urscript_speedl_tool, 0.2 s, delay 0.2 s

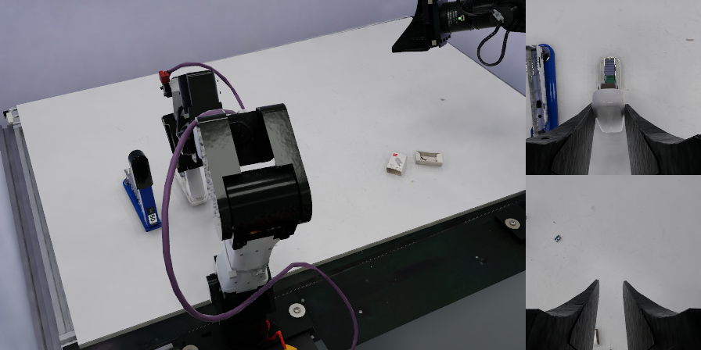R 275 543 989, -84 36 41, 51 27 82, 25. L -134 658 774, -33 59 73, 91 1 41, 28. Camera 755, 0 67 74, 100 0 0

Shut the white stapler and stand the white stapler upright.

speedl(in_tool([0.000, 0.000, 0.000, 0.00, 0.00, 0.00]), a=5) # right
rq_move(184) # right
speedl(in_tool([0.002, -0.001, 0.057, 0.02, -0.89, -0.02]), a=5) # left
rq_move(255) # left
